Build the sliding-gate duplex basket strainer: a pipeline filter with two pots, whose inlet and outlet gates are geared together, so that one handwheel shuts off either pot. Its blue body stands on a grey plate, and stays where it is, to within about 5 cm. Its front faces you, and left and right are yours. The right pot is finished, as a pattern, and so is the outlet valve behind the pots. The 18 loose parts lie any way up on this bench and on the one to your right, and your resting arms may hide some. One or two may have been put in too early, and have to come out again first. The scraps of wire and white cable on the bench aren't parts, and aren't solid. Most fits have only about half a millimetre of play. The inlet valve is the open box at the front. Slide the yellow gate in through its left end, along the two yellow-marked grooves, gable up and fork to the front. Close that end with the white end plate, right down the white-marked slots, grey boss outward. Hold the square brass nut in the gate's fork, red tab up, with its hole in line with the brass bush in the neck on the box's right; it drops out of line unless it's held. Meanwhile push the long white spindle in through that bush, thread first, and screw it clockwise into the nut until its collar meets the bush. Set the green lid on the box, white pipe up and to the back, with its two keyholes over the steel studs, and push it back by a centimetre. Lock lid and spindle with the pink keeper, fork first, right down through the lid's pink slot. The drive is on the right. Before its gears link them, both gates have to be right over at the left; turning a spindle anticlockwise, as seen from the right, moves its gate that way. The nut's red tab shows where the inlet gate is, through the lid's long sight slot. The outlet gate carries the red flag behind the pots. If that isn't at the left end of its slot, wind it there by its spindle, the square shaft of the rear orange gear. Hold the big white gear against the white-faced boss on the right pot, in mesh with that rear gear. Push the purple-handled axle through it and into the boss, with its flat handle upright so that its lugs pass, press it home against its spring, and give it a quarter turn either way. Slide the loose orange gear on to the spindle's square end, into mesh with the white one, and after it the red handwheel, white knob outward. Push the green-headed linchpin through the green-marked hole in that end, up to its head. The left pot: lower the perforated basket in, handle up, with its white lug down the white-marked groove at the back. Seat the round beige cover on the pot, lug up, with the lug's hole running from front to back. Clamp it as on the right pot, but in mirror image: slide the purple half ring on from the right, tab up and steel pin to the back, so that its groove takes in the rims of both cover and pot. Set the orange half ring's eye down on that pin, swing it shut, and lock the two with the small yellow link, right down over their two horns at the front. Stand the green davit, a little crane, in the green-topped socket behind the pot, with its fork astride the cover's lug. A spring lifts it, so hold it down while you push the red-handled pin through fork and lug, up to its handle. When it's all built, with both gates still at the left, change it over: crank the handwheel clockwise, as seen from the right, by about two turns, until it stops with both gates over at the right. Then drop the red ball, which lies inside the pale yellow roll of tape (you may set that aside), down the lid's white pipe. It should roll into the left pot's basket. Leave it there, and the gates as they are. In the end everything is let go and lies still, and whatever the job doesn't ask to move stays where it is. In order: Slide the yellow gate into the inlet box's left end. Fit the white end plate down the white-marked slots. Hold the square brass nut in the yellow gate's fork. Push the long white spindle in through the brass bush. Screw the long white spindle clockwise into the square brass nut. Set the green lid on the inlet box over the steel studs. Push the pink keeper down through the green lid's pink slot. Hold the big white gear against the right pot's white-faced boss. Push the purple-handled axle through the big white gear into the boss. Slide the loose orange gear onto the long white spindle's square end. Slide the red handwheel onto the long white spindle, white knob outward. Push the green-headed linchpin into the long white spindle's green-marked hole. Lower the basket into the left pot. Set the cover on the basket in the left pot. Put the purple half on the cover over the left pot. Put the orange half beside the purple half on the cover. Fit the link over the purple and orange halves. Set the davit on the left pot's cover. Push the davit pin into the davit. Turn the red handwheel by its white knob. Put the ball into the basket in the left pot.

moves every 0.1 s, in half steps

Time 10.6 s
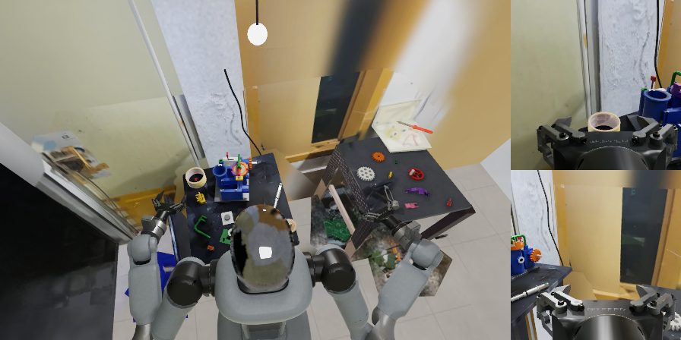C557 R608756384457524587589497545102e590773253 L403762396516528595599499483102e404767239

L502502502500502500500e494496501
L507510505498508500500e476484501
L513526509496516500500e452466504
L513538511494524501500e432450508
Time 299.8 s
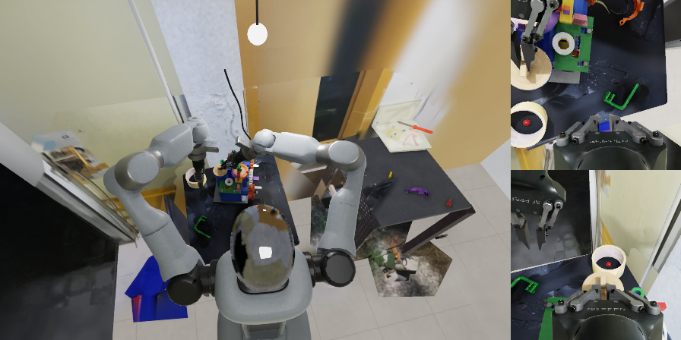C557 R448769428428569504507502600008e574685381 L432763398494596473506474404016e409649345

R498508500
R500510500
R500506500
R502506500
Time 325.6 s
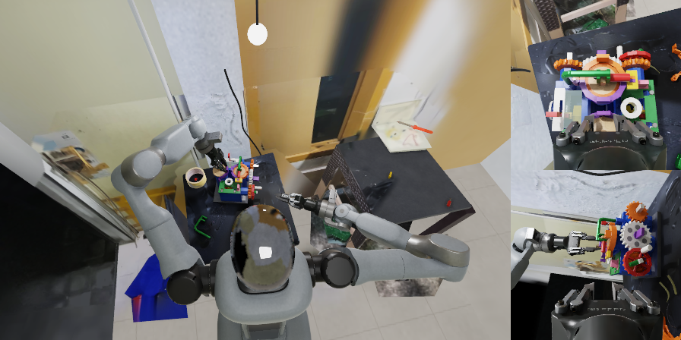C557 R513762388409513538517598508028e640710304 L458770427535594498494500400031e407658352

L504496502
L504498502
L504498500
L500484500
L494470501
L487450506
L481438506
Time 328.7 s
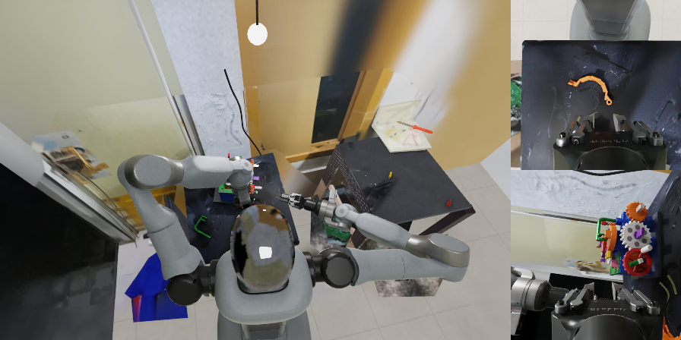C557 R513762388409513538517598508028e640710304 L483780376507600494402505479031e417647347

L525526459504532504500
L524520461502522502500
L516518468502520502500e499522522
L519520472504524504500e497530529
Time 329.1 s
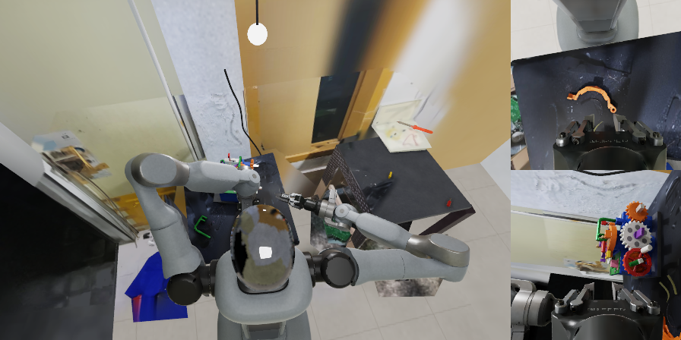C557 R513762388409513538517598508028e640710304 L487785371503600496400503497031e420649351

L520520463500522502500
L513512476500514502500
L510510483500512502500
L512512484502514500500e492528521
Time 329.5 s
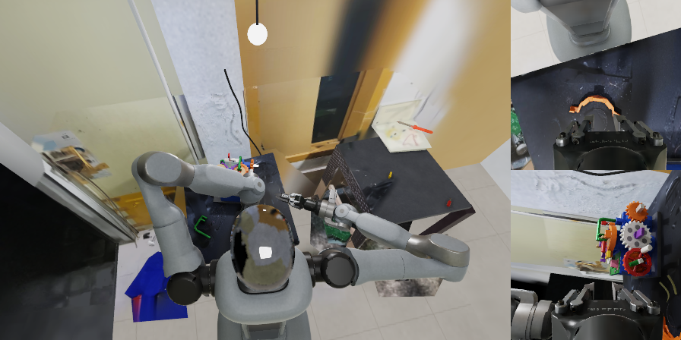C557 R513762388409513538517598508028e640710304 L489787367501600497400501507031e422651353

L512512484502512500500e485534524
L510510483500510500500
L508508485500510502500
L508508485500510502500
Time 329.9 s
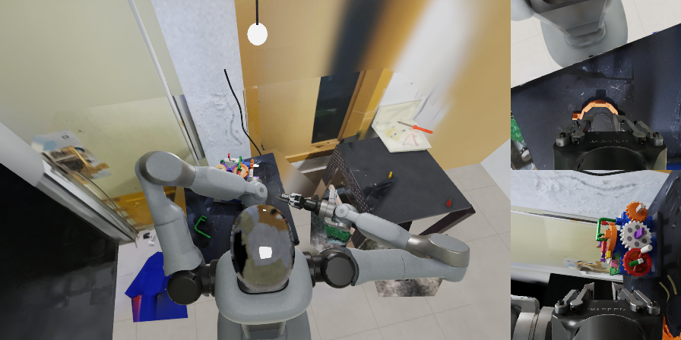C557 R513762388409513538517598508028e640710304 L490790364500600499401500516031e421656357

L509506489500510500500e490530519
L507504493500506500500e484528516
L505502493
L504498498
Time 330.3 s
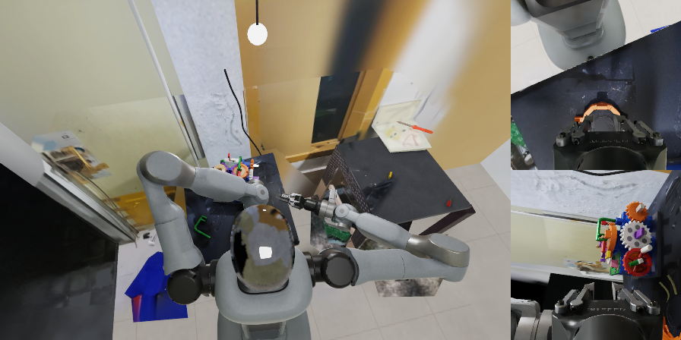C557 R513762388409513538517598508028e640710304 L491790363499600499402499519031e420660360

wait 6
L500530500
L498558500498500498500
L496562496e498558534
L498550498e493558531
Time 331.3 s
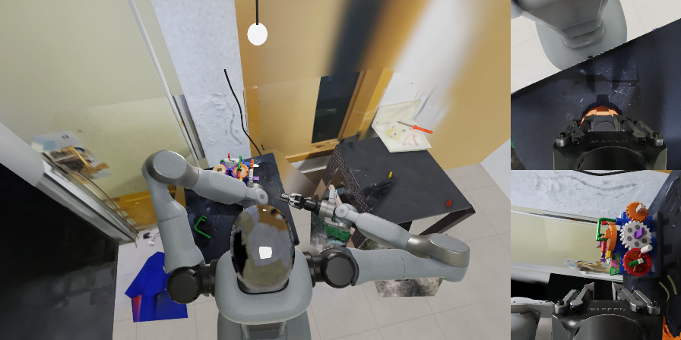C557 R513762388409513538517598508028e640710304 L491800363500600498402500519031e421666364

L502532498
L500518500
L500510502
L500508500e483530510
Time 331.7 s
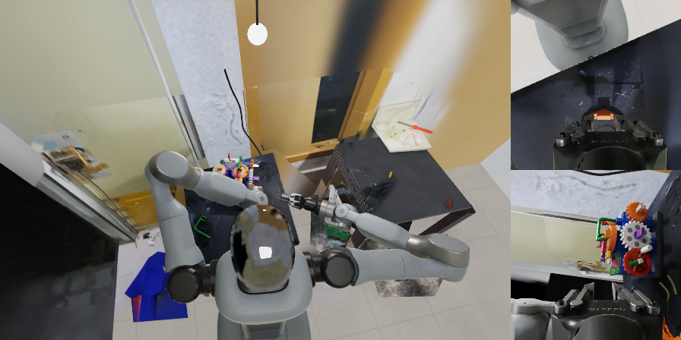C557 R513762388409513538517598508028e640710304 L491804363500600498402500519031e421671366

L500504502500500500477e483528508
L502502500498498500477
L502498502500500500484
L500500502500500500487
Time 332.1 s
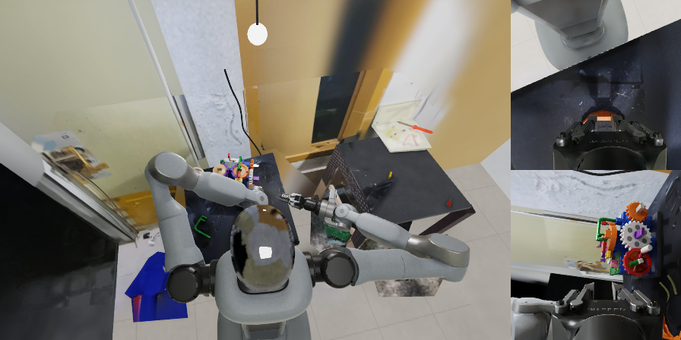C557 R513762388409513538517598508028e640710304 L491804363499600498402500519022e419674367

L500500500500500500487
L500500500500500500487
L500490500
L500482500
L500444504
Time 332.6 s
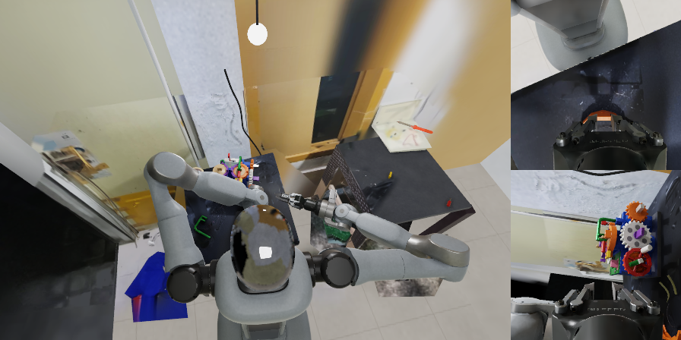C557 R513762388409513538517598508028e640710304 L491801362499600497402500519022e418672366

L500412502e464466470
L505440507e471482479
L504484502
hold
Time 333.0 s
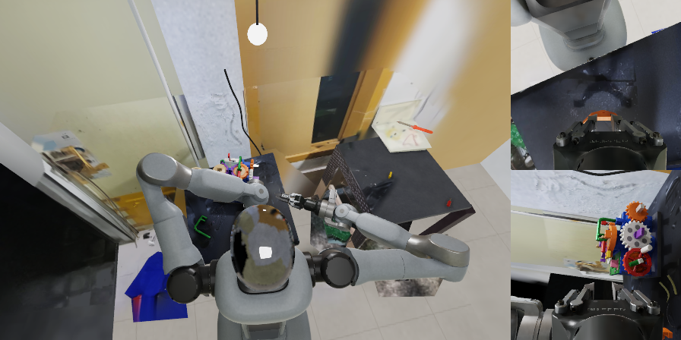C557 R513762388409513538517598508028e640709305 L491792363500600498402500519022e414669363

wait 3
R502512504498498496500e499496508
R516542514493496489500e499488526
R537582528489492475500e495472547
R572614546485492461500e491454563
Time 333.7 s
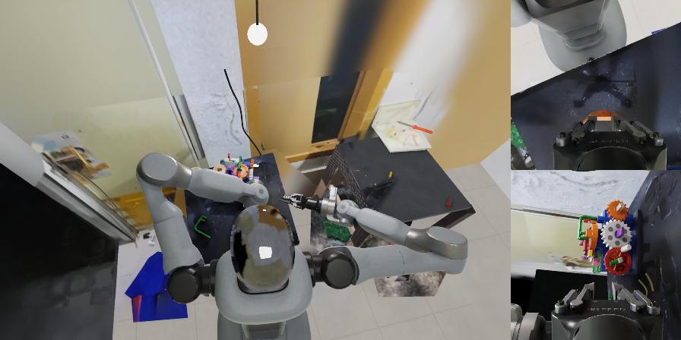C557 R518773391409527533529596502028e639705311 L491792363500600498402500519022e414669363

R614626565484496451500e484432568
R666620580485500441500e477412565
R716594590486504435500e469398550
R755550598490512435500e465390532
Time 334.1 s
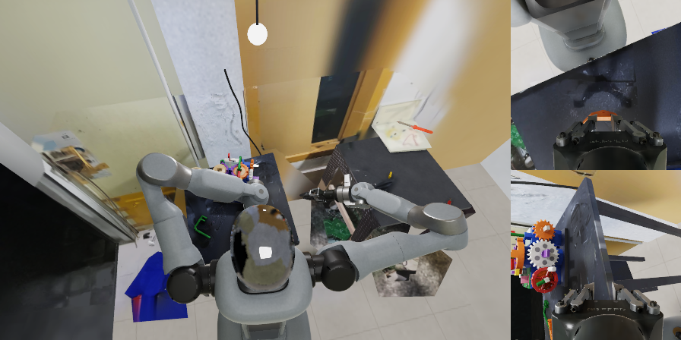C557 R554796405428564527565576492028e635688322 L491792363500600498402500519022e414669363

R770502592495518438500e463392512
R756466573498520446500e463404496
R709448552501520458500e471424489
R634456529501514474500e481452488
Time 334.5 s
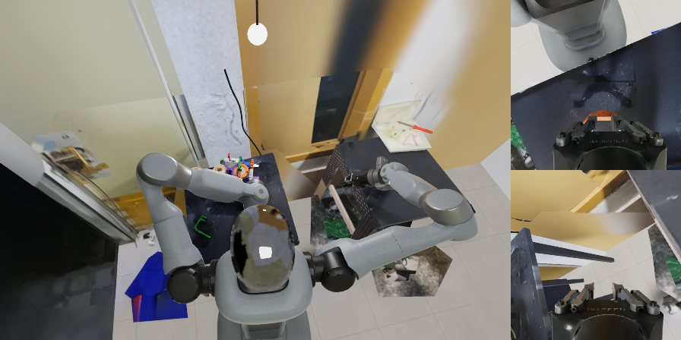C557 R600790418458584533584550481028e628671323 L491792363500600498402500519022e414669363

R553478510501506490500e491480493
R512494503
hold
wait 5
R531512510499504492500e495498511
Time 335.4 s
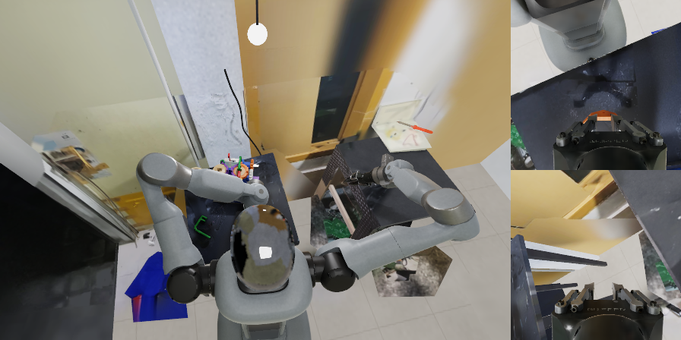C557 R605789419462586534586547479028e627669323 L491792363500600498402500519022e414669363

R615534533499516474500e484496540
R710552558498528452500e472500574
R766550570499532436500e463512597
R764530572500530434500e460526603
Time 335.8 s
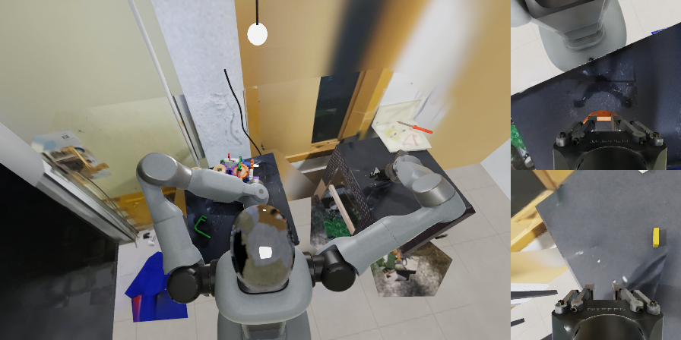C557 R647797430501593538591515461028e622670336 L491792363500600498402500519022e414669363

R713508564504522443500e462532591
R630500543502510464500e475526559
R550500516500504484500e489514525
R513500505
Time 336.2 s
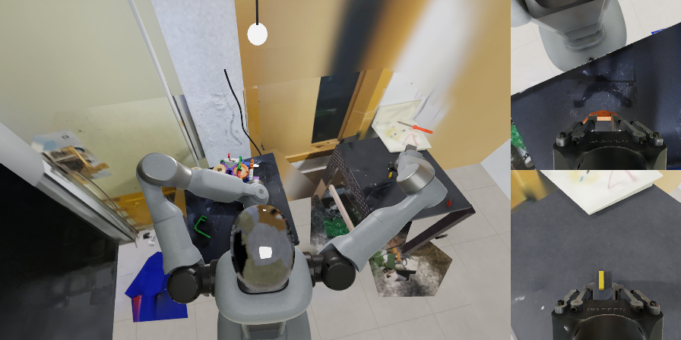C557 R670798438524589538589496454028e617674347 L491792363500600498402500519022e414669363

hold
hold
hold
L495496511504502498490e493492493
L486484534511506495490e477474474
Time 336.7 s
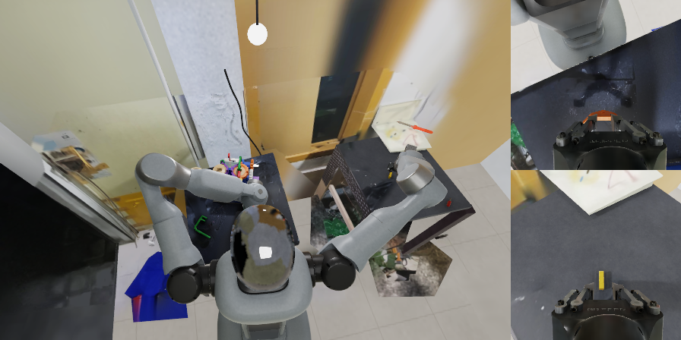C557 R670798438524589538589495454028e617674347 L490791365501600500402501520022e412667361

L472466558521510490490e458452450
L462448569529516487490e441436424
L451434564531522486490e432432403
L451424546529526487490e426436386
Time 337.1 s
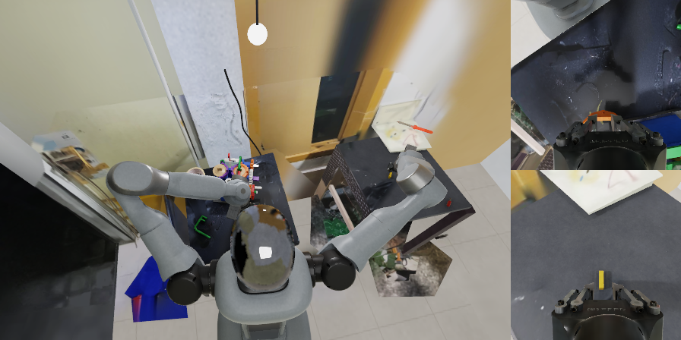C557 R670798438524589538589495454028e617674347 L482779379512597520406505535022e400655345

L452422524525526489490e427450375
L462430498521528490490e431466375
L469442479517528490490e436482383
L478454466511524493490e446496398
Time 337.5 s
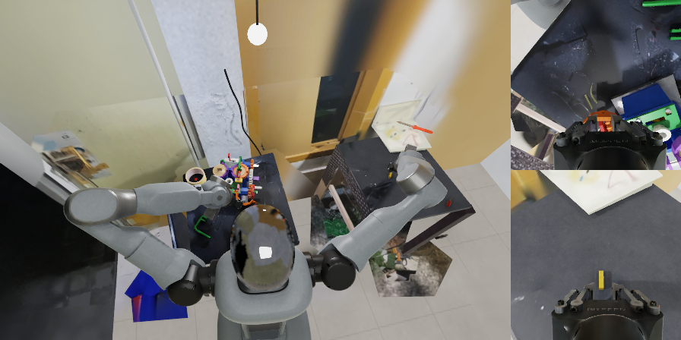C557 R670798438524589538589495454028e617674347 L475765379525592530416505554022e387649321

L486468467507518495490e461504424
L494484479504510498490e479504454
L499496488e492502481
hold
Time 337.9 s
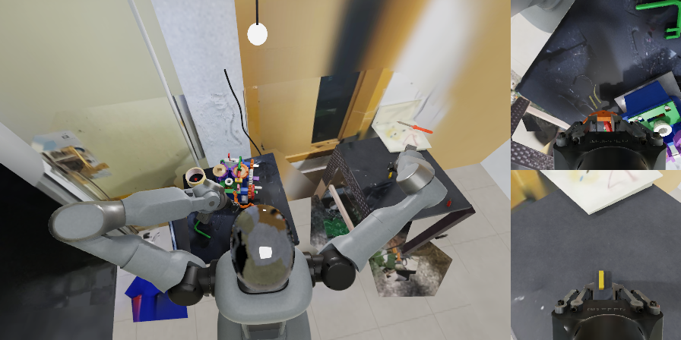C557 R670798438524589538589495454028e617674347 L474762376528591531419505559022e382649312

hold
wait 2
L503496506502502498490e496504498
L509490523506502495490e500502502
L516482549507502493490e507496509
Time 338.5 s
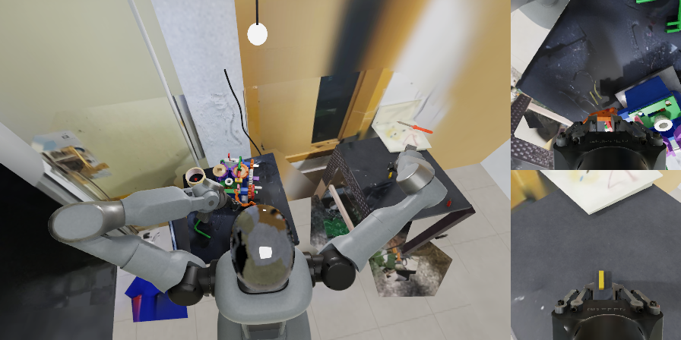C557 R670798438524589538589495454028e617674347 L475760378531589533421505561022e383649312

L522474572511506491490e514492518
L527466592517508488490e519490522
L530458605518510486490e521490526
L529454611521516488490e526490531
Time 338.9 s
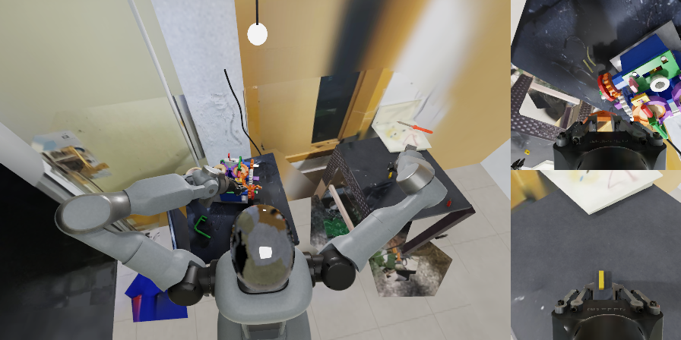C557 R670798438524589538589495454028e617674347 L481754394540583539425505567022e386648316

L526452618523520491490e528490535
L521454614522524495490e533490539
L516458607522530497490e535492540
L509466598523536503490e537492542
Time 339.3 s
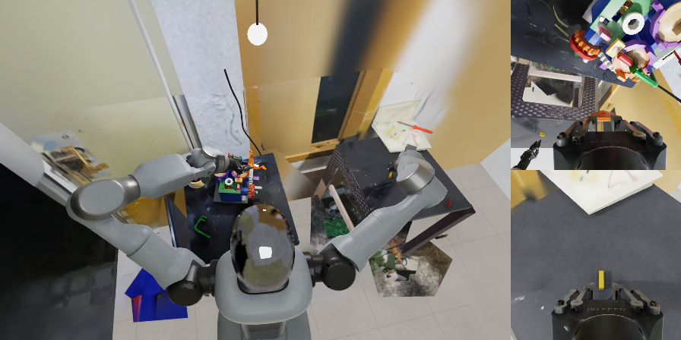C557 R670798438524589538589495454028e617674347 L487744415552574542441495581022e392645324

L497480583519540512490e539494544
L484494568516542518490e539498544
L466508556511544525490e539500544
L448522542505544530490e541502544
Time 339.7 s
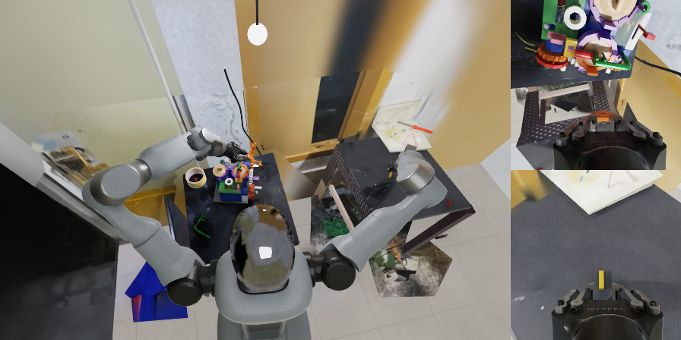C557 R670798438524589538589495454028e617674347 L484744428555578530478479595022e401645334

L431528534504544536490e541504542
L410534526499540540490e539506540
L400532520495536543490e539508538
L387528519493532545490e536508534
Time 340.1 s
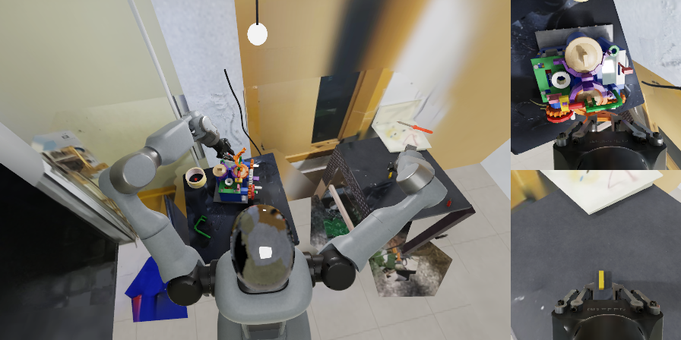C557 R670798438524589538589495454028e617674347 L465752430535593513515481597022e409646341

L385520515491526543490e534508532
L389510513491522541490e529508527
L398502510492518537490e525508523
L417496510493512531490e520506518
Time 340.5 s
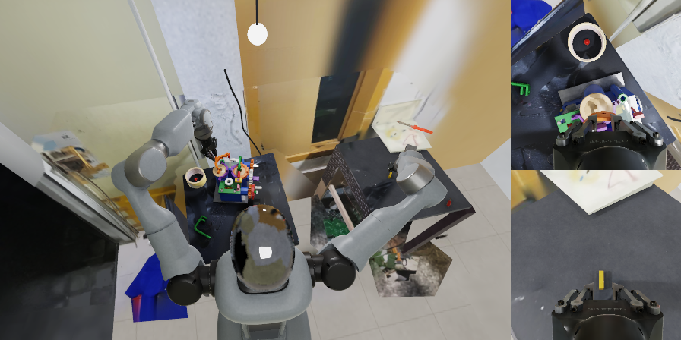C557 R670798438524589538589495454028e617674347 L444754432508600503534495594022e415647346

L436494507495508523490e516506514
L464496506497504512490e509504509
L484500504e502502504
L494502501
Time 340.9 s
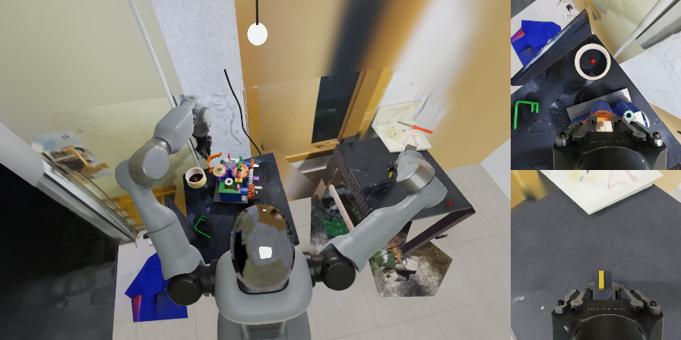C557 R670798438524589538589495454028e617674347 L437753432500600501537499593022e417648348

L498502498
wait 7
L498524500e501510510
L498568502e499522522
L500580498e499526524
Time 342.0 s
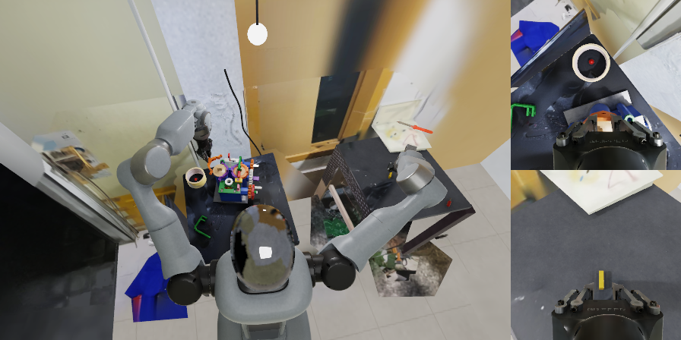C557 R670798438524589538589495454028e617674347 L437761433499600501537499593022e417650350

L499546492e500516514
L500508500
L500498504
L500496504
L500496504
L500498504
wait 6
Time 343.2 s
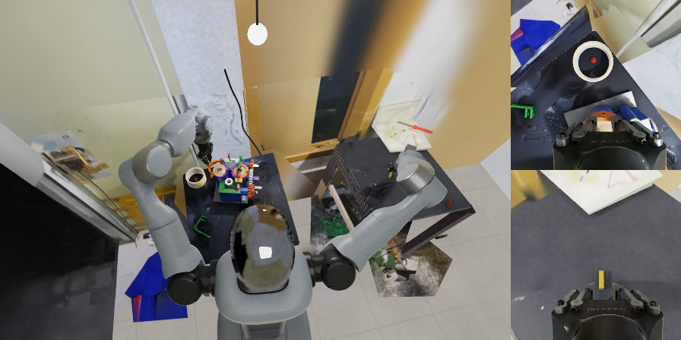C557 R670798438524589538589495454028e617674347 L437764432499600501537500593022e417651351

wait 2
L498502500498498502490
L496504500
L496510498
L496516498
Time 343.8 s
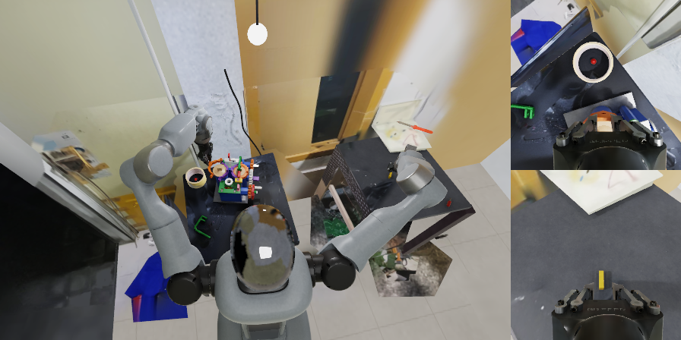C557 R670798438524589538589495454028e617674347 L436765433499600500536500593022e417652352

L498514498
L500516496e484512504
L500516498e482514504
L504516496
